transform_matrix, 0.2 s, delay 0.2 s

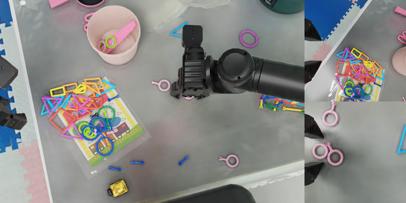R 378 -136 15, 0 1 -100, -27 -96 -1, 50. L 404 304 194, 17 -5 -98, -81 -58 -11, 41. Camera 154 27 1110, 20 -5 -98, -25 -97 0
right matrix: 0.963 -0.271 0.004 0.378 -0.271 -0.963 0.009 -0.136 0.001 -0.010 -1.000 0.015; gripper: 0.050
left matrix: 0.562 -0.809 0.172 0.404 -0.815 -0.577 -0.051 0.304 0.141 -0.111 -0.984 0.194; gripper: 0.041

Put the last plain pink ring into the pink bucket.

right matrix: 0.962 -0.273 0.005 0.379 -0.273 -0.962 0.006 -0.137 0.003 -0.007 -1.000 0.010; gripper: 0.049
left matrix: 0.562 -0.809 0.172 0.404 -0.815 -0.577 -0.050 0.304 0.140 -0.112 -0.984 0.194; gripper: 0.042
